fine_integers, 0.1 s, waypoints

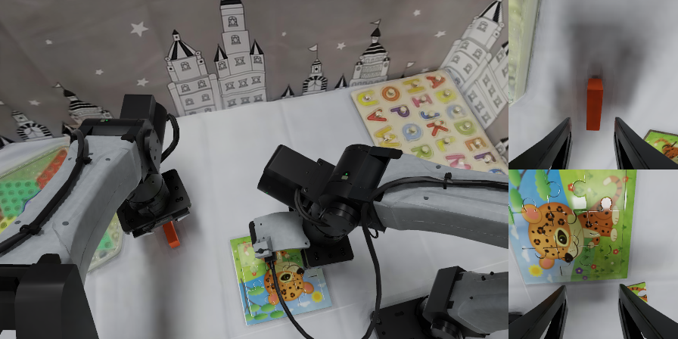R 153 -61 63, 3 8 -100, 100 -6 2, 49. L 253 159 60, -2 1 -100, 20 -98 -1, 41. Camera 7 67 684, 43 -11 -90, -25 -97 0
15302,-6139,6349,-22567,-21239,-1218,4950,25321,15938,5973,-31172,-3213,310,4083

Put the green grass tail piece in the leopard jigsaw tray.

17819,-9246,5563,-20217,-22735,-1389,5445,25370,15970,5931,-31191,-3266,337,4002
